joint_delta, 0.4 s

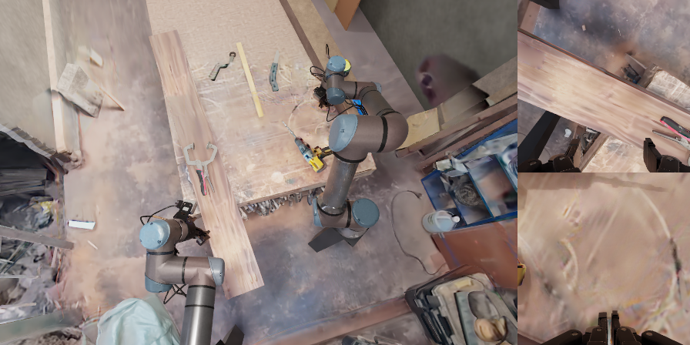R joints 41 -67 101 -124 -90 45, 491 -772 82, 0 0 -100, 100 -4 0, 7. L joints 43 -92 105 -117 -103 42, 414 81 294, 1 -34 -94, 100 0 0, 67. Camera 124 68 1397, 24 -25 -94, -71 -70 0

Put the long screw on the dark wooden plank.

R410508363630499410494 L500500500500500500499
